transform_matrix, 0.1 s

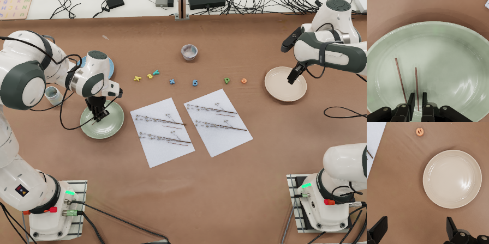R 409 -446 224, 0 0 -100, 70 -71 0, 88. L 354 404 22, -26 23 -94, -68 -73 1, 16. Camera -238 22 1154, 44 -1 -90, -3 -100 -1
right matrix: 0.714 0.700 -0.001 0.409 0.700 -0.714 -0.003 -0.446 -0.003 0.001 -1.000 0.224; gripper: 0.088
left matrix: 0.687 -0.679 -0.257 0.354 -0.640 -0.734 0.229 0.404 -0.344 0.007 -0.939 0.022; gripper: 0.016

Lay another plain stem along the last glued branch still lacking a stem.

right matrix: 0.714 0.700 -0.001 0.409 0.700 -0.714 -0.002 -0.446 -0.002 0.000 -1.000 0.224
left matrix: 0.688 -0.679 -0.255 0.359 -0.640 -0.734 0.227 0.401 -0.341 0.007 -0.940 0.006; gripper: 0.015
